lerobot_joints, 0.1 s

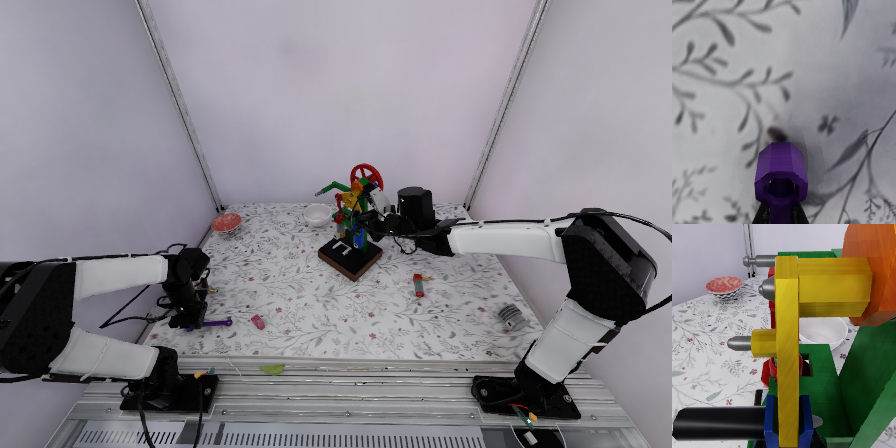R joints 42 97 63 15 -8 -2, 381 -51 228, 64 70 -31, 74 -67 0, 18. L joints -2 76 32 -48 -7 -100, 167 415 18, -1 11 -99, 99 14 0, 10. Camera -176 4 666, 77 2 -64, 1 -100 -2
{"right_j1.pos": 42.3, "right_j2.pos": 97.2, "right_j3.pos": 62.6, "right_j4.pos": 15.1, "right_j5.pos": -8.0, "right_j6.pos": -2.5, "right_grip.pos": 19, "left_j1.pos": -1.6, "left_j2.pos": 76.2, "left_j3.pos": 31.8, "left_j4.pos": -47.8, "left_j5.pos": -6.7, "left_j6.pos": -100.2, "left_grip.pos": 10}

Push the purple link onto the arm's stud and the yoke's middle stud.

{"right_j1.pos": 42.3, "right_j2.pos": 97.2, "right_j3.pos": 62.6, "right_j4.pos": 15.1, "right_j5.pos": -8.0, "right_j6.pos": -2.5, "right_grip.pos": 16, "left_j1.pos": -4.1, "left_j2.pos": 71.7, "left_j3.pos": 35.7, "left_j4.pos": -53.7, "left_j5.pos": -5.8, "left_j6.pos": -101.5, "left_grip.pos": 0}
